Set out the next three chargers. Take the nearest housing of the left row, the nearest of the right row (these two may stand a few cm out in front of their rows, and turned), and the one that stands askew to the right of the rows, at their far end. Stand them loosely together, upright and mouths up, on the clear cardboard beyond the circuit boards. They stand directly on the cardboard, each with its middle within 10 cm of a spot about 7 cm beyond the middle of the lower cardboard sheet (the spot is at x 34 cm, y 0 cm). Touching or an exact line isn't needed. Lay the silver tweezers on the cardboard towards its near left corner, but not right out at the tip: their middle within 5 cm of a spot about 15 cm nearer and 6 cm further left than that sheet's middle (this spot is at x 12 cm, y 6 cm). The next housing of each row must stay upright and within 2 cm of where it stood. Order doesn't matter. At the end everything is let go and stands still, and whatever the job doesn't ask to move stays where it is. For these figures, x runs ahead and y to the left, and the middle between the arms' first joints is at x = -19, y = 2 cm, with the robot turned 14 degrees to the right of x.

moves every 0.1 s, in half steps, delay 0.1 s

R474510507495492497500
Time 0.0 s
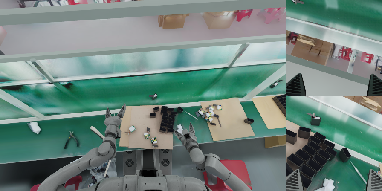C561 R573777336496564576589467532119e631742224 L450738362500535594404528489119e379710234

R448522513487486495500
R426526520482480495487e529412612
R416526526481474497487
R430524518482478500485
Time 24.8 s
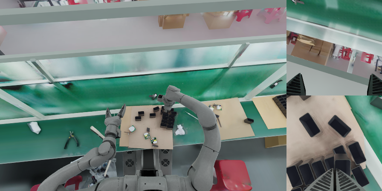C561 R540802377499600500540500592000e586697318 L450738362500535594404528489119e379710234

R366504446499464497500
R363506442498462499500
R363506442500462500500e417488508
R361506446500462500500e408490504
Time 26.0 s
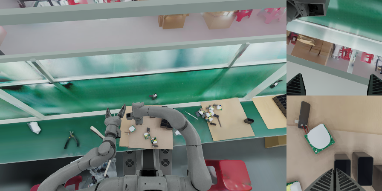C561 R488818356500600499493501600000e552705321 L450738362500535594404528489119e379710234

R502510505
R502506505
R502506505
R503506506
R503506506
R503504504
R503504504
R503504504501498498516
R503502504501498498516
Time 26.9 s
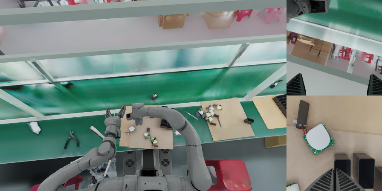C561 R488819356500600499493501600002e552706321 L450738362500535594404528489119e379710234

R505466503500500500512
R506432501
R548412512502510501500
R590412518500518500500
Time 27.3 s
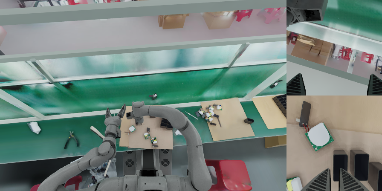C561 R490812356500600500493500600015e555701321 L450738362500535594404528489119e379710234

R627444530500524500505
R641476528500528500505
R654494528500530500505
R653496526499530502500
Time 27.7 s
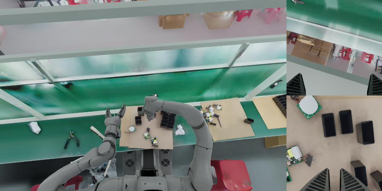C561 R514803362500600500508500600020e574693320 L450738362500535594404528489119e379710234

R651496527499530502500
R646496527500530500500
R646494531502528501505
R646494531501526503505
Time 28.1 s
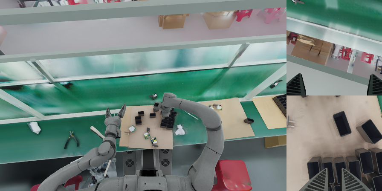C561 R545804367501600500529500596022e594692315 L450738362500535594404528489119e379710234

R644494530501528503505
R644494532502528501500
R645494533500528500500
R644494532501528503500
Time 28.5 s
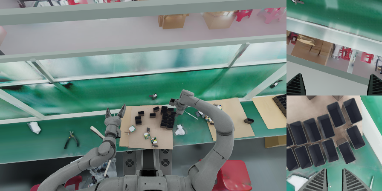C561 R575804372501600499546500589027e608693307 L450738362500535594404528489119e379710234

R644498535502524501504e539528473
R644502532502520501500e531534480
R614512519499512502500
R592514514
